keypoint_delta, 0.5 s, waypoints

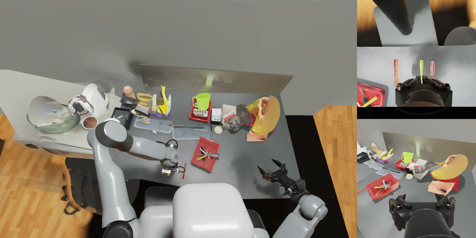R 470 1190 264, -34 59 73, 91 0 42, 89. L -40 1352 278, 0 100 0, -98 0 19, 7. Camera 1386, 1 92 40, 100 -1 0

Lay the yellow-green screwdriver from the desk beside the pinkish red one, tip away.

L502501498508501501494501503
